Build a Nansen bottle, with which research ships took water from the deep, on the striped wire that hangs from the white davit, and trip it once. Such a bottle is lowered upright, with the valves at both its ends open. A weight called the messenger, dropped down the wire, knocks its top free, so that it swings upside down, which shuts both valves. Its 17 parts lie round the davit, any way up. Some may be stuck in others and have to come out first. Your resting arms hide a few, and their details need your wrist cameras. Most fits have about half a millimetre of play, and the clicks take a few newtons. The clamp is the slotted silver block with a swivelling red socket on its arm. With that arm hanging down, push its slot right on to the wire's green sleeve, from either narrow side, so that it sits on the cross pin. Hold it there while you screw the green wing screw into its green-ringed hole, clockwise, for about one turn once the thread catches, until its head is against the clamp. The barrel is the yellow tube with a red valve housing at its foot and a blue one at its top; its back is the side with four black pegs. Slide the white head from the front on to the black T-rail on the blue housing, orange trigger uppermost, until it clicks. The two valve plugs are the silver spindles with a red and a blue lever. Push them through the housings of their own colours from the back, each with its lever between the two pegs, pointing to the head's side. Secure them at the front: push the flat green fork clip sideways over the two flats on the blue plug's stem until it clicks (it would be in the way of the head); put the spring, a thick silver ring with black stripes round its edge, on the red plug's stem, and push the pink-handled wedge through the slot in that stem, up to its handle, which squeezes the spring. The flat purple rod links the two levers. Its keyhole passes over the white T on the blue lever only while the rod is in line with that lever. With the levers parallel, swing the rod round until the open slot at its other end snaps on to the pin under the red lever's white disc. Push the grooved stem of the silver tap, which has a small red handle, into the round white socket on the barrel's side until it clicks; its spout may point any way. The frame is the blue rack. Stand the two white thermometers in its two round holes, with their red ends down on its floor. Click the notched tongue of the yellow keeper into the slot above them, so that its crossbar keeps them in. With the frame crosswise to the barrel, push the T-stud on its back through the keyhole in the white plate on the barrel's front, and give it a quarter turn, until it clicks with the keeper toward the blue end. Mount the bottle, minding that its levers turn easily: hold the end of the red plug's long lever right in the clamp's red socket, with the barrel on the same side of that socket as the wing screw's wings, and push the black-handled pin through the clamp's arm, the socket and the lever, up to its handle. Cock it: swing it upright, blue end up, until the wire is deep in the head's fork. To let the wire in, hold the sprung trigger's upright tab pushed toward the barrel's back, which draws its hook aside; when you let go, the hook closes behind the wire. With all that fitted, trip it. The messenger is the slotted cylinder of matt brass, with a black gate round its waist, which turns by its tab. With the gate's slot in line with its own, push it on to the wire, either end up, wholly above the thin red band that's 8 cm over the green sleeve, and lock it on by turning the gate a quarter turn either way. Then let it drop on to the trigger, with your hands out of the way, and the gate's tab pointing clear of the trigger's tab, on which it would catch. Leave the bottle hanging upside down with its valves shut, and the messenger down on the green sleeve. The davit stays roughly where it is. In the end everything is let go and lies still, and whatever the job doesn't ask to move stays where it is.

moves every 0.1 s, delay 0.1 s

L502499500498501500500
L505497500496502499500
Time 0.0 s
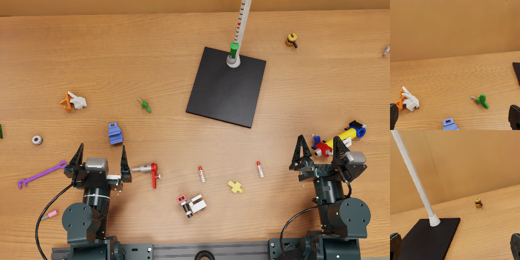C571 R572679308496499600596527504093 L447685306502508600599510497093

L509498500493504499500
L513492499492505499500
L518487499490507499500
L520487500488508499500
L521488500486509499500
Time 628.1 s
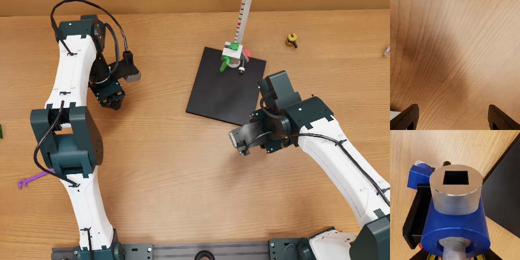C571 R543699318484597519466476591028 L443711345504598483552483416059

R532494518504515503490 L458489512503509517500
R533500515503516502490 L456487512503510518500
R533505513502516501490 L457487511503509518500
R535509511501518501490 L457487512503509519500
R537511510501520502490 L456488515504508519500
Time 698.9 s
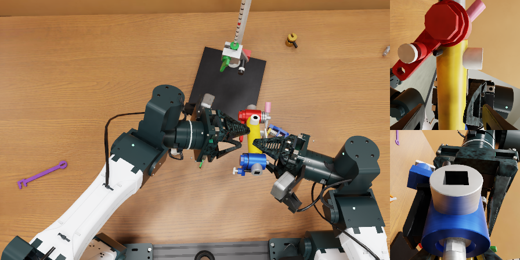C571 R531663297407510535504407536028 L528664303596527503524409533049

L505505508499497502500
L503505509499497502500
L502504509500497502500
L502503509500497501500
L502503509501497501500
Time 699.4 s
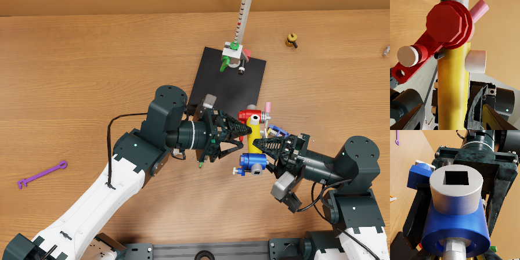C571 R531663297407510535504407536028 L529665303596527503525409534049

L502503508500497502500
L501504508500497502500
L501504507500497502500
L501504507500497502500
L501504507500497502500
L501504507500498502500
L501504507
L501504507500498502500
L501504507499498502500
L501504507499498502500
L501504507500498502500
L501504507500498502500
L501503507500498502500
L501503507500498502500
L501503507500497502500
L502503507
L501503507
L501503507
L501503507
L501503507
L501504507
L501504507
L502504507
L502504507
L502504507
L501504507
L501504507
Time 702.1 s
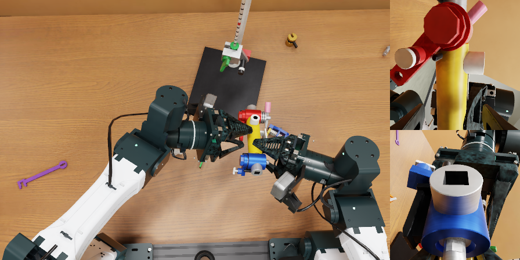C571 R531663297407510535504407536028 L529665303596528504525409534050

L501503507
L501503506
L501503506
L501502506
L501502505
L501502505
L501502505
L501502505
L501502505
L501502505
L501502505
L501501505
L501499503
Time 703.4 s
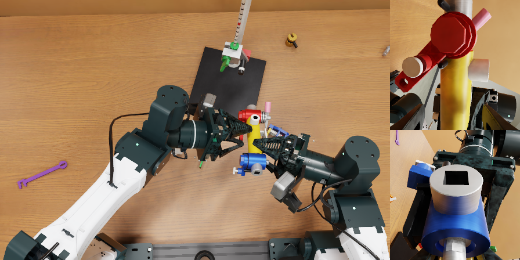C571 R531663297407510535504407536028 L529666304596529505525410535050

L500498502
L500498501
L500498501
L500498501
L500498501
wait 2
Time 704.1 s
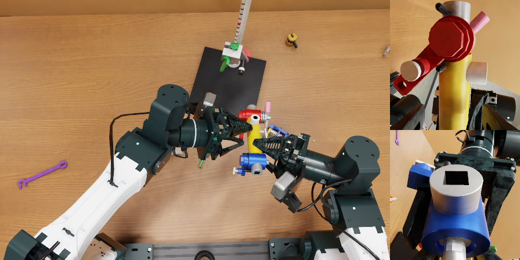C571 R531663297407510535504407536028 L529666305596529506525410535050

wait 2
L502501500
L504501501
L506502501
L508502501
L508502500
L508502500
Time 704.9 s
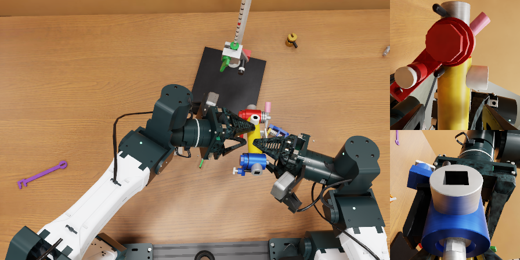C571 R531663297407510535504407536028 L531667305595529506526410534050

L507502501
L504501501
L502500501
hold
hold
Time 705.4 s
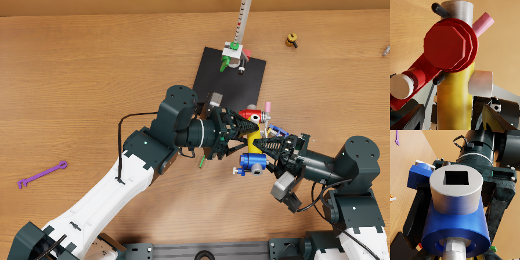C571 R531663297407510535504407536028 L533667305595529506525410535050

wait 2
L503500500
L504501500500501499500
L504501500
L504502500
L503501499
hold
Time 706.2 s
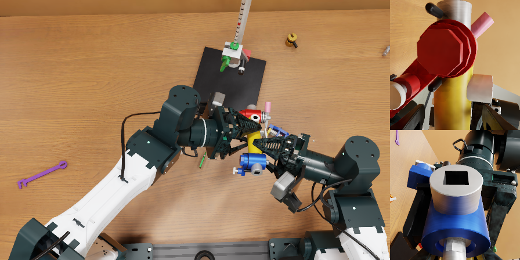C571 R531663297407510535504407536028 L534667305596528505525409534050

hold
hold
L500500500499500500460
L500500500499500500460
L500500500500500500472
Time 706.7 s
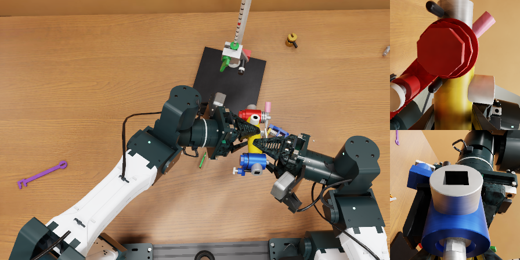C571 R531663297407510535504407536028 L534667305596529505525410535028

L500500500500500500473
L500500500500500500473
L500500500500500500473
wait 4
R500501500500500500524
R500501500500500500524
R500501500500500500520
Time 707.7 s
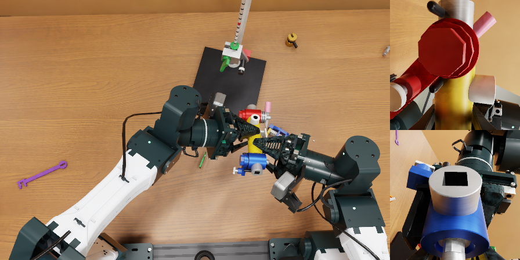C571 R531662297407509535503406534050 L535668306595529506525410535028

R500504500 L500497498
R500504500 L500497498
R500504500 L500497499
R500504500 L500497499
R500504500 L499497499
R500504500 L499497499
R500504500 L499497499
R500504500 L500497499
R500504500 L499497499
R500504499 L499497499
R500504499 L500497499
R500504500 L499497499
R500504500 L499497499
R503502502499501500500 L499497499
R506499504499502500500 L500497499
R509499505 L499497499
R511499504 L499497499
R514499504 L493492499503501499490
R516499504 L486488499505501499490
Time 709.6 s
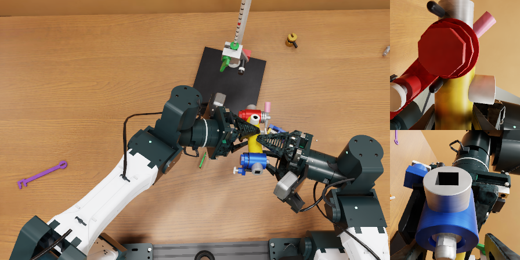C571 R533663297407509535504407536050 L535669306595530505526410536028

R517499504501500499500 L480485500510501500490
R517498503 L474479503516501500490
R514498504502500499500 L467474503522502501490
R510499505501500499500 L462471502526504502490
R504504508495500498500 L459466500531505502490
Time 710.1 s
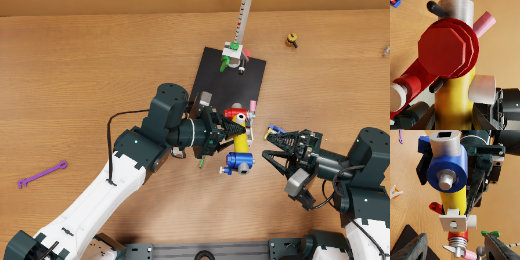C571 R538664298407512534504409542050 L523669307592537511533410529028

R499508511490501496500 L459463497534506502490
R494512514486502495500 L464465494535508503490
R491515515484503493500 L468469493535508504490
R490520515480504492500 L475474495535508506490
R490522515478505492500 L479478496534507507490
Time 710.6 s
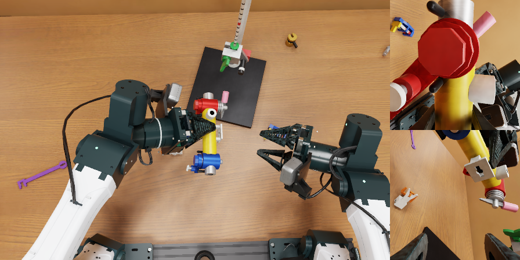C571 R534670302407523528499421561050 L508661307589541521542409498028

R489524514478506491500 L484479498533507508490
R489525513477507490500 L486482501532506509490
R489526512477507488500 L488483502532506510490
R489527512477507487500 L487484502531506510490
R488526513479507487500 L487484502530505510490
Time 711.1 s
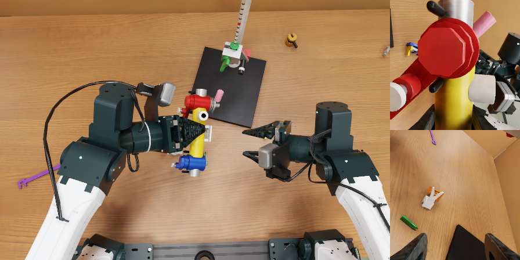C571 R527679305411541520492443582050 L504658306586544528551421466028

R489524513482507487500 L488484502527505509490
R492519512486507489500 L490485501523504508490
R494515511489507490500 L492486501519504507490
R495512511491506492500 L492487501516503505490
R496510510492505493500 L493487501514502504490
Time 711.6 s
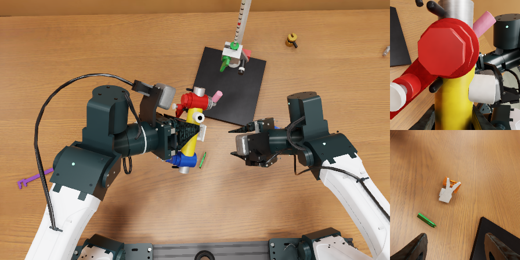C571 R521687308418555514489460591050 L501657307582546533557437447028

R497509509493505494500 L494487500512502503490
R497507508494504494500 L494487499511502503490
R497507507495503495500 L494487499511502502490
R497506508495503495500 L494487499511502502490
R498506507496503495500 L494487499510501501490
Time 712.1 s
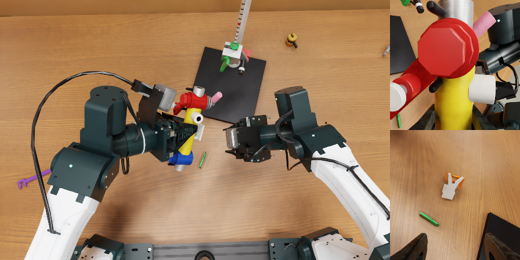C571 R519690309421560512489467594050 L500656307581547536558445440028

R499504506497503496500 L495488499508501501490
R501502504498502497500 L496489499506501500490
R502501504499502498500 L497489500505500500490
R502501504 L497489500504500499490
R502501504 L497489500504500499490
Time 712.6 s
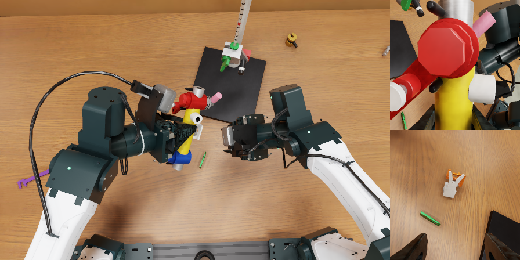C571 R518690310423562512490469595050 L499656308580547537559448438028

R502501504 L497489499504501499490
R502501504 L497489499504501499490
R502501504 L497489499504501499490
R501500503 L497490499504501499490
R501500502 L497490499504501499490
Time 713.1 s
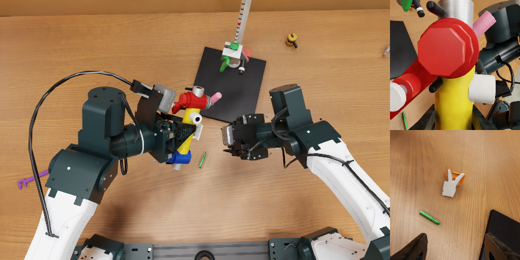C571 R518691311423563512490469595050 L499655308580547537559448438028

L498490499504501499490
L498490499504500499490
L498490499503500499490
L498490499503500499490
L498489499503501498490
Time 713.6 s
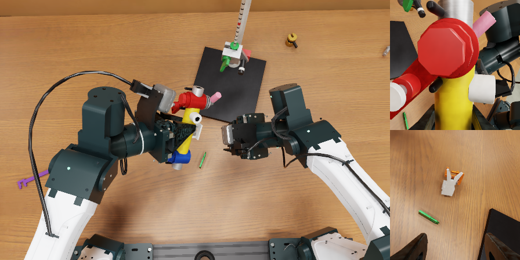C571 R518691311423563512490470595050 L499656308580547537559448438028

L498489499503501498490
L498489498503501498490
L498489498503501498490
L498489498503501498490
L498489498503501498490
L498489499503501498490
L499490498503501498490
L500493497503502499490
L501495497502502499490
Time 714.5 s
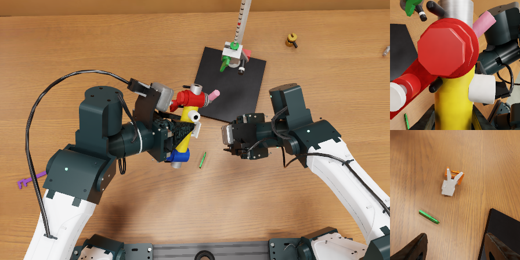C571 R518691311424563512490470595050 L499654308580546539560449438028

L501495497
R490509506495501495500 L497494497507503503490
R480518511490503490500 L494492497513503506490
R479520511490503490500 L493491498515503507490
R478523509491505488500 L491491500517503509490
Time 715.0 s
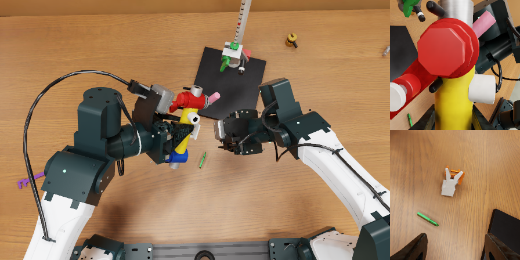C571 R513695314428569507489478597050 L498653307579546540559456433028

R476525509491505487500 L490494501517503510490
R476525508492505487500 L490495502516503510490
R477529506492506487500 L490495502517503511490
R476530505493506486500 L489494502518503512490
R477528504494506487500 L490494502517502512490
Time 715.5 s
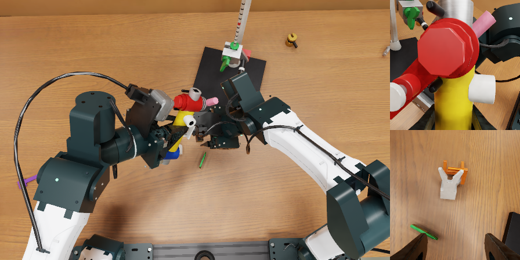C571 R502705317441581501491491599050 L495651307576548544560475424028

R480525501496506486500 L488493501519503513490
R483522499497506486500 L486493501520503515490
R486518497498505488500 L485493500522504517490
R491516497499505490500 L484493501523504519490
R500510493499504493500 L484493501522505520490
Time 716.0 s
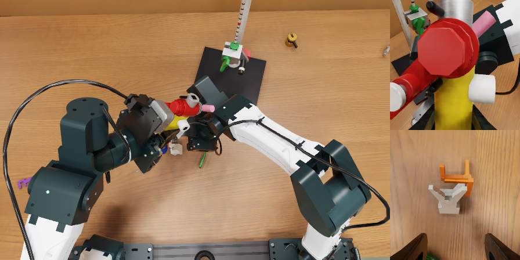C571 R495713316455589499495498600050 L491649306570550551557504418028

R506506490499502495500 L483494501522505520490
R504510493499501497500 L483494502522505521490
R501516495 L483494500521505521490
R500514495 L483493500521505521490
R501513493 L482494500521504522490
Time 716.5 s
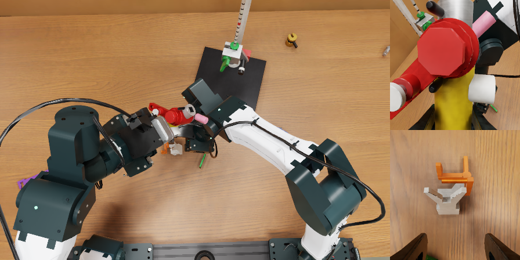C571 R494715317456590501498498600050 L485647304562552558546536419028

R502510492 L482494500520504522490
R502508493 L482495499519505523490
R502508493 L482495500518505524490
R501507493 L482496500518505524490
R501507494 L482496499517505524490
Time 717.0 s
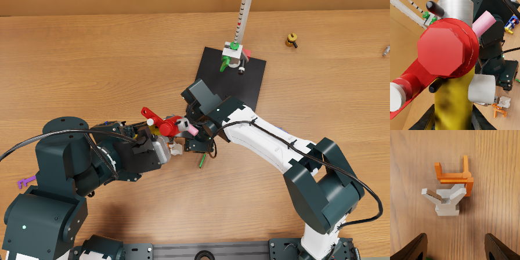C571 R494715317457590501498498600050 L480645303554553565526563427028

R501506494 L483496498516505524490
R501506494 L487498499515506525490
R500505495500499499500 L492500500514506525490
R500504495 L499510503512506527490
R500504495 L503519506509506528490
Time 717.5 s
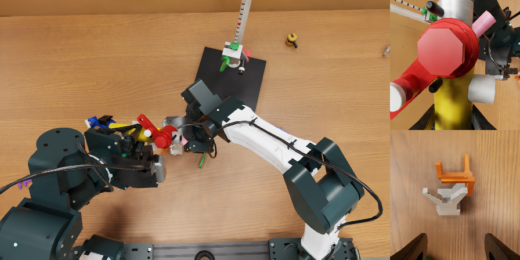C571 R494715316457590500498499600050 L478644300546555570498580439028

R500504495 L506520507510504528490
R500504495 L508521509510502528490
R500504495 L509518507511500526490
R500504495 L505515507511498523490
R500504496 L500511507510496519490
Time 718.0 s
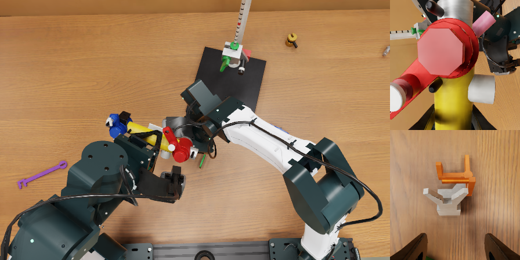C571 R494715316457590500498498600050 L486646298540556573468583454028

R501503497 L497508506509495515490
R502503498 L497506505508495513490
R502502498 L498505504508495511490
R501502498 L497505504507495510490
R501502498 L497504504506495508490
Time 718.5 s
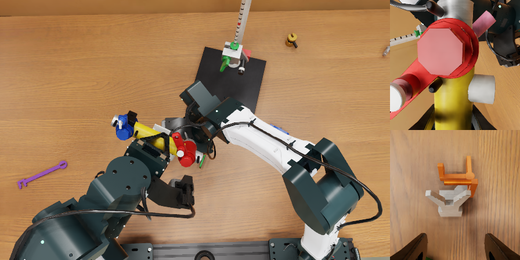C571 R494716316457590500497498600050 L487645297534552578458583463028

R501502498 L496504504506495508490
R501502498 L496505504505496506490
R501502498 L496506505503496505490
R501501499 L496507505502496505490
R501502499 L497508505501496505490
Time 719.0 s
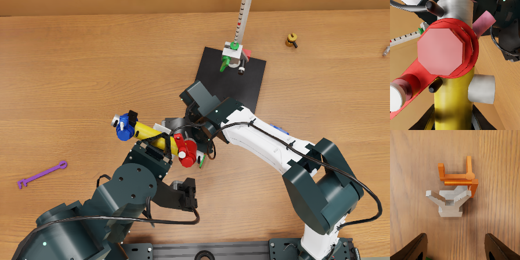C571 R494716316457590500497498600050 L487644297532550580455583466028

R501502499 L497508504501496504490
R501501499 L497508504501496504490
R501501499 L497508504501497504490
R501501499 L497508504501497504490
R501501499 L497508504501497503490
R501502499 L497508504501497503490
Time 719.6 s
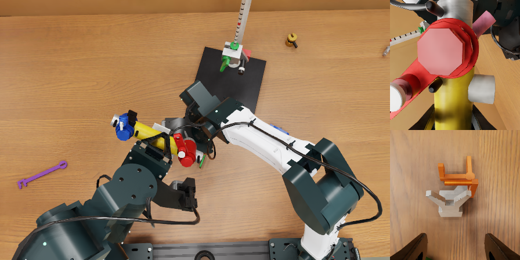C571 R494716316457590500497498600050 L487643297532550580455583466028

R501501499 L498508504501497503490
R501501499 L498509504501497504490
R501502499 L498509504501497504490
R501501499 L498509504501496503490
R501501499 L498509504501496503490
R501502499 L497509504500496503490
R501502499 L497509504500496503490
R501501499 L497508504500496503490
R501501499 L497508504501496503490
R501501499 L497508504501496503490
R501501499 L497508504501496503490
R501502499 L497508504500497503490
R501502499 L497508504500497503490
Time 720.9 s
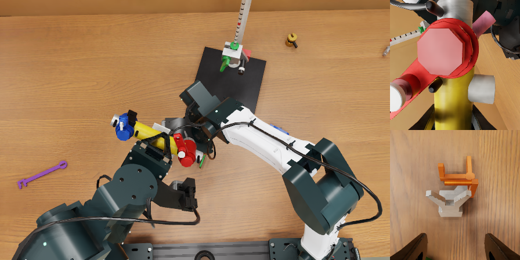C571 R494716316457591500497498600050 L487644298531550581455583466028

L498508503500497502490
L498508503500497502490
L498508503500497502490
L498506503500497502490
L498506503500497502490
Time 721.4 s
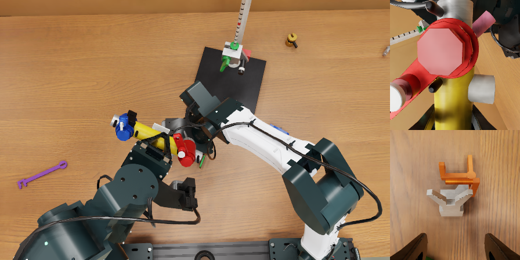C571 R494716315458591500497499600050 L487644298531550581454582466028

R496501499 L498506503500497502490
R491502499501500500500 L498506503500497502490
R490509497 L498506503500497502490
R490513498500501500500 L499506502
R494515497 L500505502
R496514499 L500502501
R496511500
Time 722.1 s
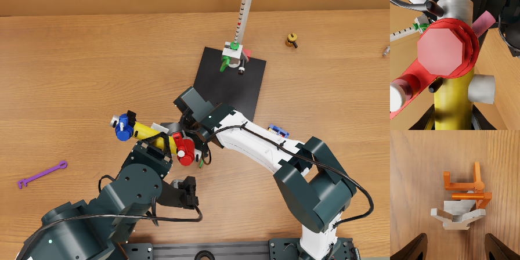C571 R491720314458591500496498600050 L486645298528551582453581465028

R496509501
R495509501
R496507500
R496507500
R496507501
